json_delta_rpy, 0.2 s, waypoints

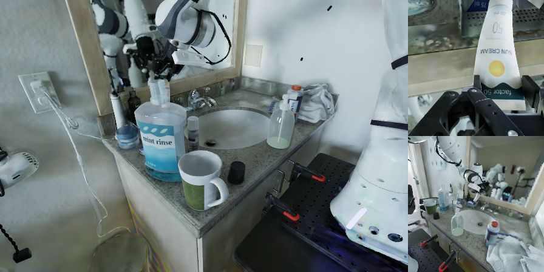R 764 58 172, 53 14 -84, 4 98 19, 53. Camera 49 535 379, 61 -61 -50, -71 -70 -1

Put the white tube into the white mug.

{"arm": {"position": {"x": -19.0, "y": -3.4, "z": 24.9}, "rotation": {"roll": -1.1, "pitch": -0.8, "yaw": 1.0}, "grip": 0.14}}
